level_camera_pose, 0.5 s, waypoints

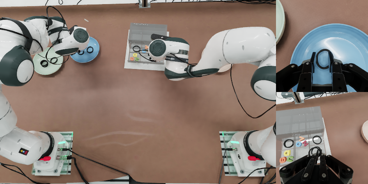R 102 962 551, 11 90 42, 96 0 -26, 9. L -420 1002 639, -38 86 35, 70 2 71, 28. Camera 1046, -3 95 32, 100 3 0
R525740388511590542596500474009 L395750410462586535570502571028

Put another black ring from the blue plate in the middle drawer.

R526740387511590541596500474000 L393752407463586535569501572028
